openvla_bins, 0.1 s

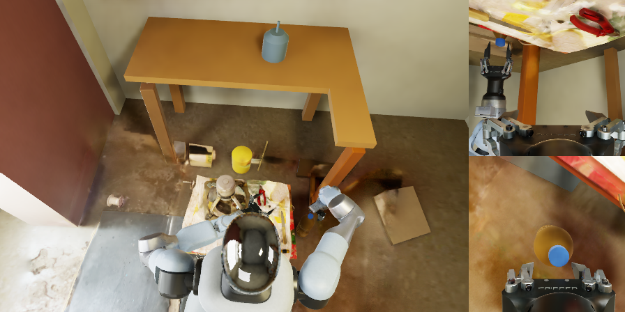R 476 361 1672, -2 53 85, -54 -72 44, 61. L 185 241 1492, 78 -33 53, -59 -68 43, 103. Camera 1568, 1 -54 -84

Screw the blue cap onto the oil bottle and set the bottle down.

127 128 127 128 128 128 153 128 128 128 128 128 128 255
